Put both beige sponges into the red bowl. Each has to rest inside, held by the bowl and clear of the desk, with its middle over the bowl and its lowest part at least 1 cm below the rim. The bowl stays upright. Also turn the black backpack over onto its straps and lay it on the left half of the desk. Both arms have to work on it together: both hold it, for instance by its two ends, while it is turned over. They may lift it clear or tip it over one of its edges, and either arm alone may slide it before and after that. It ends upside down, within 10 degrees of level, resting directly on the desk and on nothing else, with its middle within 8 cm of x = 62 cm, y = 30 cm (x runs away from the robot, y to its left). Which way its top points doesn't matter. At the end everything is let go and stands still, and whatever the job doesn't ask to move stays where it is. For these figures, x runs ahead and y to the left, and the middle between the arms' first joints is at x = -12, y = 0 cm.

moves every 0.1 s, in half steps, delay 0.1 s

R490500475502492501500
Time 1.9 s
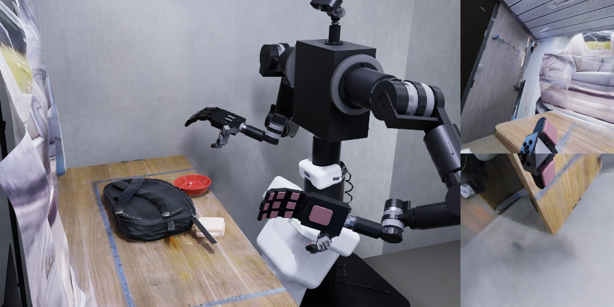C520 R475693820412536470467498594117e573686858 L555692590426561472557579521122e678658573

R482500451504486501500
R471500421506478502500
R461500396508468503500
R459500391509466503500
R461500392509468503500
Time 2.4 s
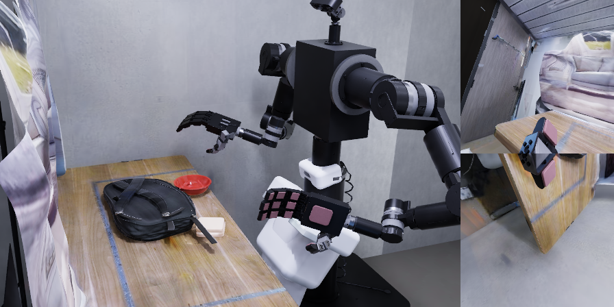C520 R467693800420537454447492585117e567688856 L555692590426561472557579521122e678658573

R464498389509468503500
R466498390509466503500
R469500388508466503500
R469500388509466503500
R474500386509464503500
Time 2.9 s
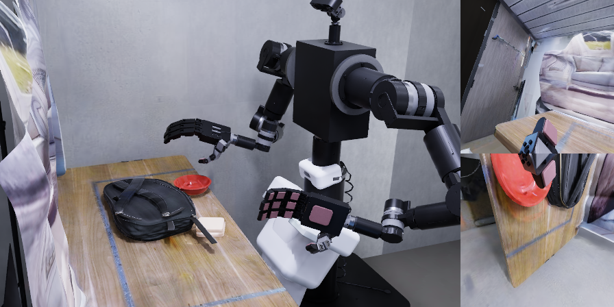C520 R458694769438540433423484562117e553689851 L555692590426561472557579521122e678658573

R477500387510466502500
R483500385512464502500
R489500385509462503500
R495502385511462504500
R502504386513462505500
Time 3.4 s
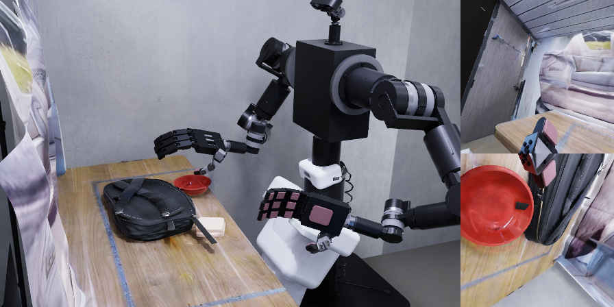C520 R454695733466548419406476525117e535686844 L555692590426561472557579521122e678658573

R508504386513458505500e452486468
R512504387514456503500e453484466
R519506390514454503500
R528506389516452504500
R537508399521446506500
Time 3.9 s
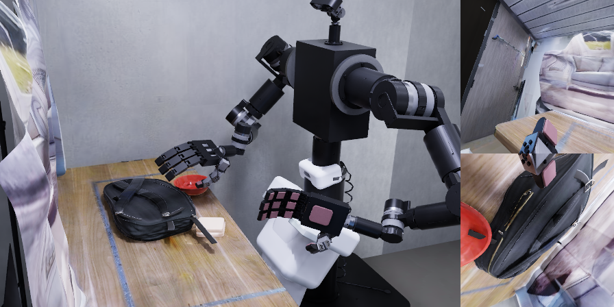C520 R460698701502560420406473478117e517678835 L555692590426561472557579521122e678658573

R548508405524440505500e392432464
R547504424524438505500e386416462
R549500437524436505500
R550502452527436508500
R552498462528438506500
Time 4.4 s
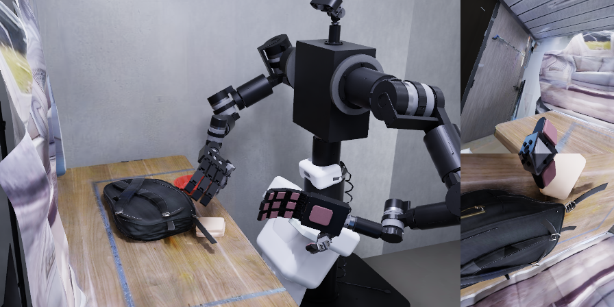C520 R476701682541577451439483423117e495662824 L555692590426561472557579521122e678658573

R525498479516466504500e497476444
R498494493e517512483
hold
hold
hold
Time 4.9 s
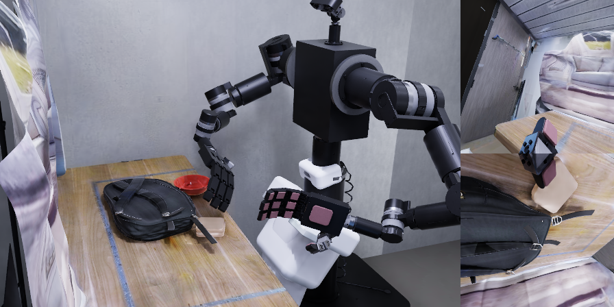C520 R479700679546581463452488413117e492656815 L555692590426561472557579521122e678658573

hold
hold
hold
hold
R500514500
R498528499
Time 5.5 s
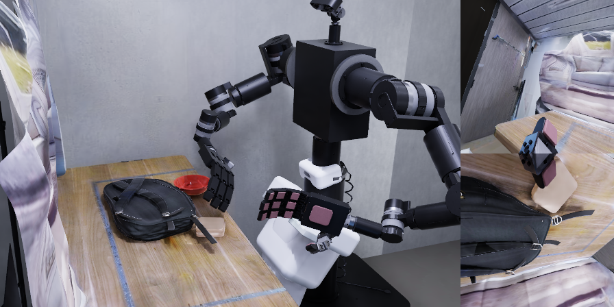C520 R479701679546581463452488413117e493657815 L555692590426561472557579521122e678658573

R498546499
R496560499e552538470
R498554499e554536469
R503546499
R503540499
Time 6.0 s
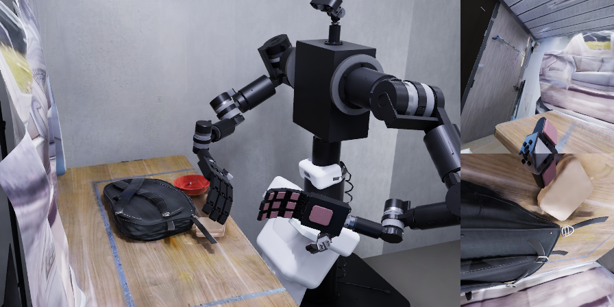C520 R478715679546581463452488413117e502663809 L555692590426561472557579521122e678658573

R503536499
R502520501e521508484
Re514506492
hold
hold
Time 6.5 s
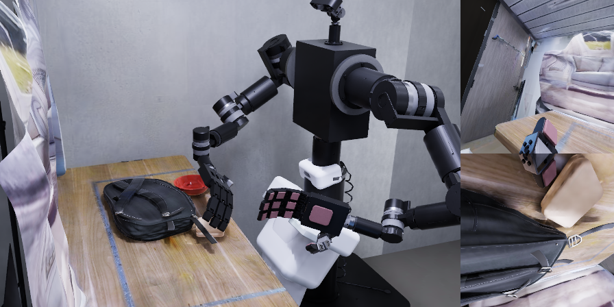C520 R478720679546581463452488413117e506665806 L555692590426561472557579521122e678658573

hold
R498502499
R498504499
R500504500
R500504500
R500504500
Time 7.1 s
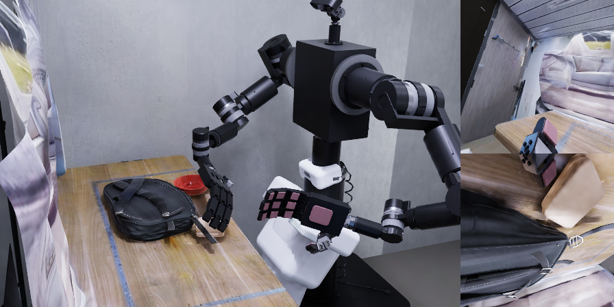C520 R478720679546581463452488413117e506665805 L555692590426561472557579521122e678658573

R500504500e512504491
R500506500e512504490
R501506498
R500504500
R500504500
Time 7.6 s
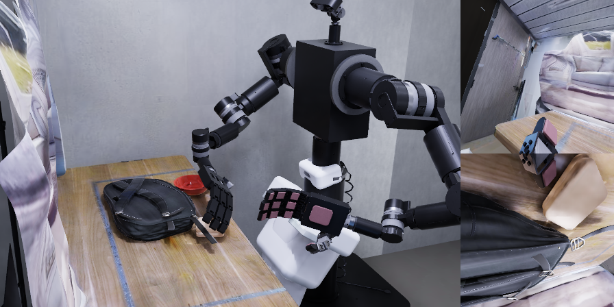C520 R478722679546581463452488413117e508665804 L555692590426561472557579521122e678658573

R498506499
R498506499
hold
R500504500
R500504500
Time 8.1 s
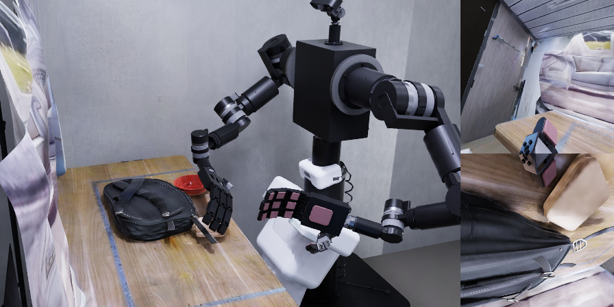C520 R478723679546581463452488413117e508665803 L555692590426561472557579521122e678658573

R500504500
R500506500
R500506500
R500500500
R500500500
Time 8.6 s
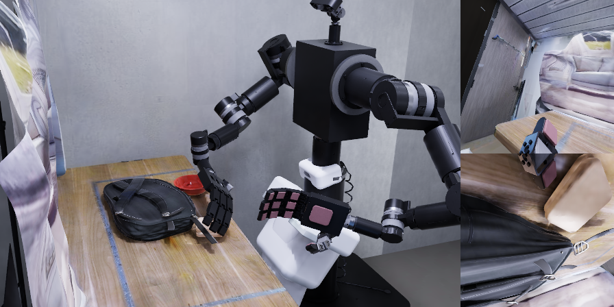C520 R478724679546581463452488413117e508665802 L555692590426561472557579521122e678658573

hold
hold
hold
hold
R500490496500500500489
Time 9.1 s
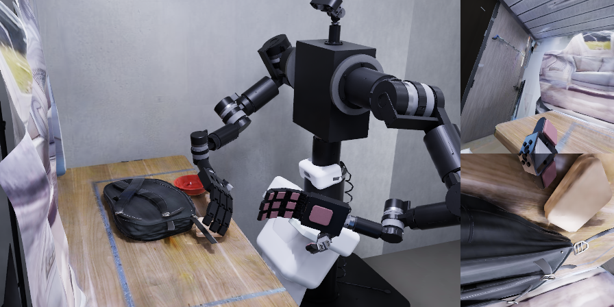C520 R478724679546581463452488413117e508665802 L555692590426561472557579521122e678658573

R501480492500500500489
R500488496500500500469
R498498499500500500467
hold
hold
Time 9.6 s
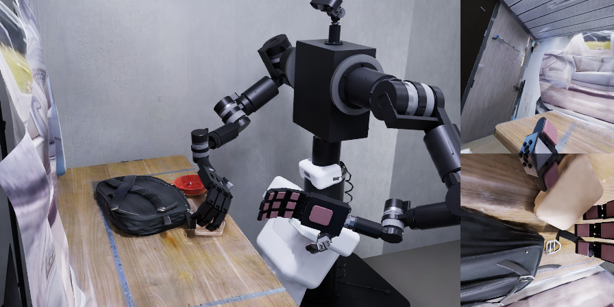C520 R478722678547580463452488413074e508664803 L555692590426561472557579521122e678658573

hold
R506488502
R511478504
R515462512
R519444518
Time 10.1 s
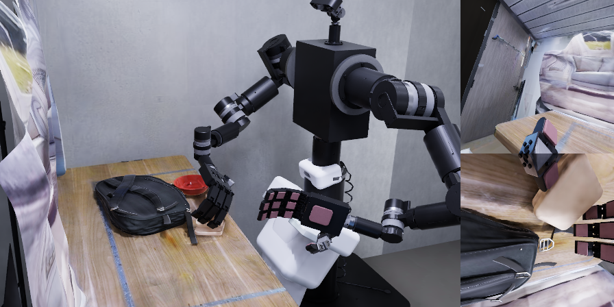C520 R480716679547580463451489413074e507666808 L555692590426561472557579521122e678658573

R518434526499502502500
R515428533
R501444562499518502500e510530583
R484460590499534502500e534546604
R477480604499540504500
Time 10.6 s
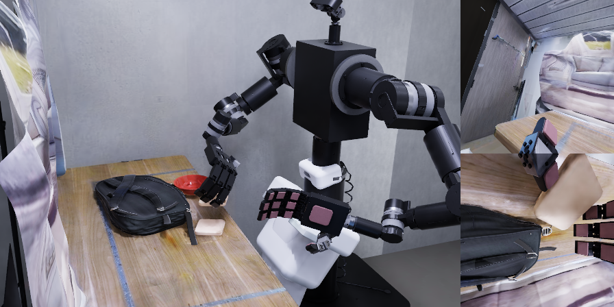C520 R482701690543580459442489419074e508672824 L555692590426561472557579521122e678658573

R470494610500544504500
R472498611499544502500
R474498612500544500500
R475500610501546498500
R473500607498546499500
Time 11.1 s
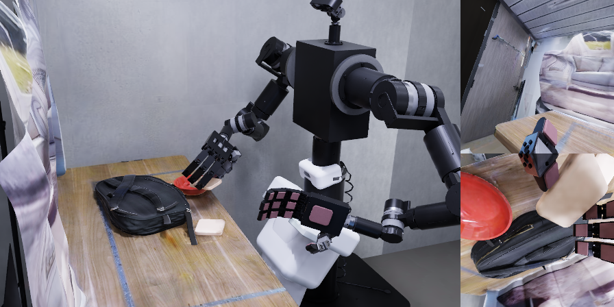C520 R473698724518581444412488455074e538686841 L555692590426561472557579521122e678658573

R477506602498538499500
R477512596501534498500
R476518587501528498500
R480524578501520498500
R481530570500514500500
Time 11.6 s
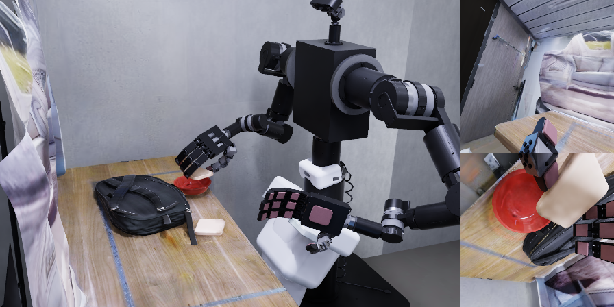C520 R466700747502581441402488481074e562688844 L555692590426561472557579521122e678658573

R481532563500510500500
R481534557
R482534549
R490522528e502496522
R499506508e510500495
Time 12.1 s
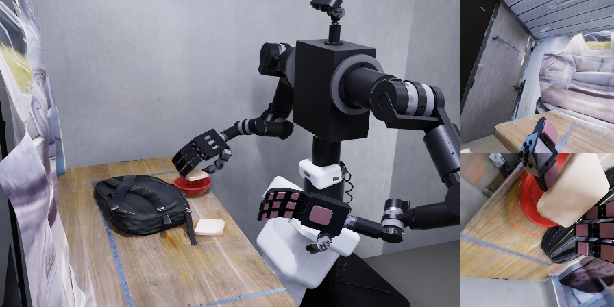C520 R461708762498581441402488487074e564687855 L555692590426561472557579521122e678658573

hold
hold
hold
R499508504500502500500
R498514506
R498518506
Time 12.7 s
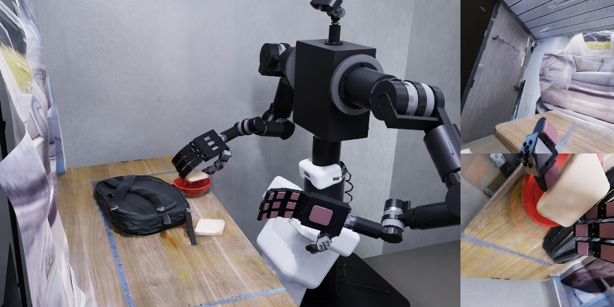C520 R461710763497581441401488488074e566687855 L555692590426561472557579521122e678658573

R497518508
R498510506500502500525
R499502502500502500525
R500500500500500500507
hold
